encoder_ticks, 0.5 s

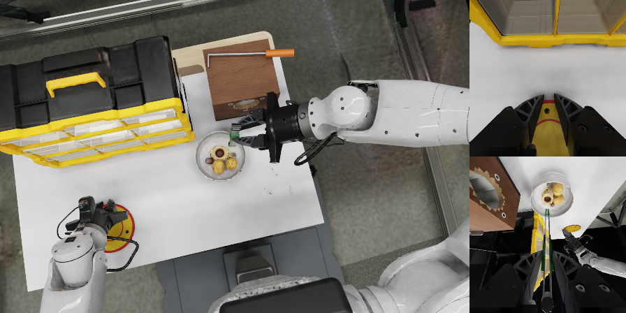R joints 27 -39 -59 -117 -103 7 -16, 360 -21 229, 15 81 -57, -98 19 1, 19. L joints 131 -51 -100 -116 -48 42 11, 300 354 11, 53 0 -85, -1 -100 0, 28. Camera 155 31 1025, 19 -4 -98, -21 -98 0
2352,1600,1373,720,877,2129,1866,19,3540,1473,906,729,1507,2526,2177,28

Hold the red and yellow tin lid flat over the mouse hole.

2375,1685,1454,604,1207,2111,2235,0,3644,1480,873,691,1504,2471,2177,29
